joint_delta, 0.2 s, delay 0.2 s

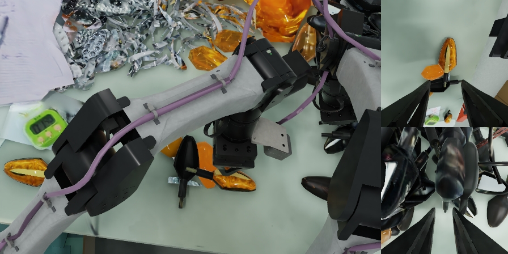R joints -4 115 81 -52 24 80, 382 -323 64, 5 -41 -91, -100 -8 -2, 30. L joints -49 133 118 -84 11 37, 247 -104 93, -24 -1 -97, -97 -9 24, 56. Camera 4 -3 839, 36 -4 -93, 13 -99 9

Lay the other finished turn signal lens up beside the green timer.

R500500500500500500501 L487526540446521579501
